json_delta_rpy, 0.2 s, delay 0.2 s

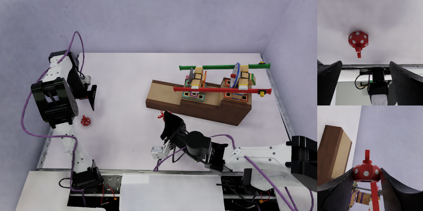R 219 17 180, 67 72 -18, 9 16 98, 42. L 320 397 79, -26 -8 -96, 12 -99 5, 81. Camera -110 32 836, 51 2 -86, 1 -100 -2

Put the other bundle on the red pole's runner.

{"right": {"grip": 0.00}, "left": {"position": {"x": -0.4, "y": -0.1, "z": -0.4}}}
